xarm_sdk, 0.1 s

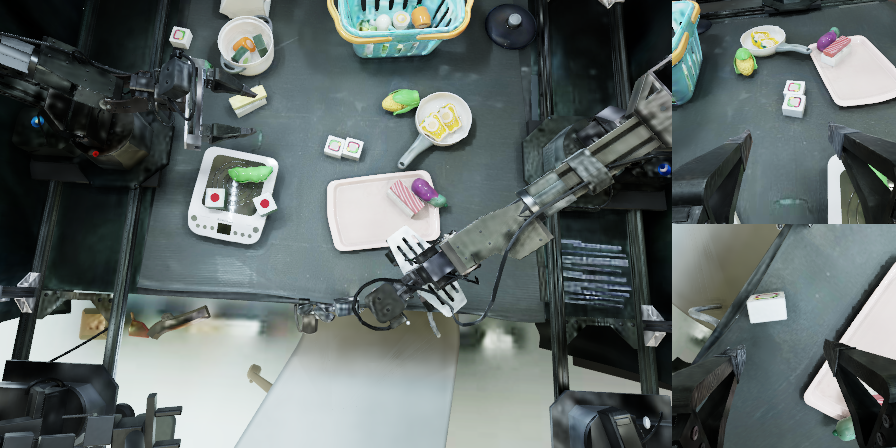R -258 -125 84, -9 12 -99, 77 63 0, 60. L 18 176 144, 6 -95 -32, -100 -5 -6, 60. Camera -310 8 794, 20 1 -98, 5 -100 0
right.set_servo_cartesian([-258.3, -125.2, 84.4, 179.9, -8.7, 129.2])
right.set_gripper_position(842)
left.set_servo_cartesian([18.0, 175.7, 144.5, -170.0, -71.3, -96.8])
left.set_gripper_position(850)

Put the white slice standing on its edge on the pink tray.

right.set_servo_cartesian([-282.4, -118.2, 68.2, 180.0, -9.9, 133.3])
right.set_gripper_position(847)
